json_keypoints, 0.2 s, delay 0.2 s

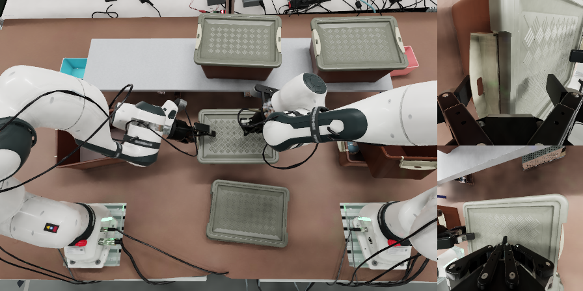R 311 -49 147, 0 41 -91, -1 -91 -41, 0. L 305 93 106, 0 -77 -64, 0 -64 77, 88. Camera -43 32 1036, 32 2 -95, 0 -100 -3
{"right": {"points": [310.4, -97.9, 256.5, 310.9, -39.5, 151.2, 310.6, -57.7, 143.0]}, "left": {"points": [304.7, 185.4, 183.1, 305.2, 58.5, 148.0, 304.8, 127.8, 64.6]}}

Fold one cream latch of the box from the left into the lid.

{"right": {"points": [309.5, -99.3, 258.5, 310.0, -40.8, 153.2, 309.7, -59.1, 145.0]}, "left": {"points": [305.1, 176.9, 180.1, 307.8, 50.1, 144.9, 308.5, 119.5, 61.7]}}
